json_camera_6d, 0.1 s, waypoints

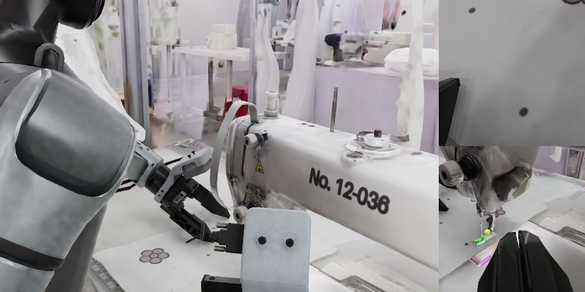R 61 116 434, 20 -23 95, 98 7 -19, 0. L -4 128 724, 79 61 -6, -28 27 -92, 82. Camera 345, 0 -96 -29
{"right": {"position": [0.061, 0.116, 0.434], "rotation": [0.022, -0.971, -0.237, 0.980, 0.068, -0.188], "gripper": 0.000}, "left": {"position": [-0.004, 0.128, 0.724], "rotation": [0.545, -0.745, -0.385, -0.282, 0.270, -0.921], "gripper": 0.082}}

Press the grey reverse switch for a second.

{"right": {"position": [0.060, 0.116, 0.434], "rotation": [0.018, -0.972, -0.236, 0.980, 0.064, -0.187], "gripper": 0.000}, "left": {"position": [-0.001, 0.135, 0.740], "rotation": [0.589, -0.733, -0.340, -0.217, 0.261, -0.941], "gripper": 0.082}}
